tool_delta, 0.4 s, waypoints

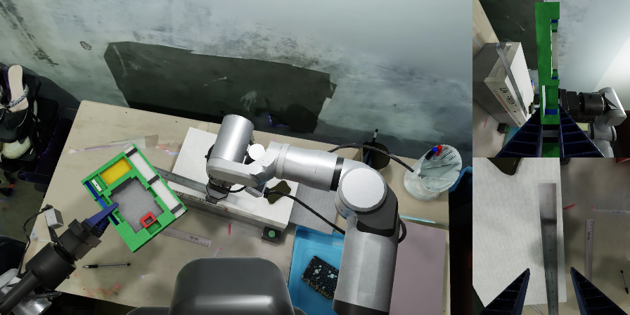R -28 1025 314, -3 100 1, -37 0 -93, 55. L -280 971 250, 64 0 77, 0 -100 0, 18. Camera 1221, 1 93 36, 100 -2 0

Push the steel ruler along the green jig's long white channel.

R501498506500503498501 L500500500500500500482
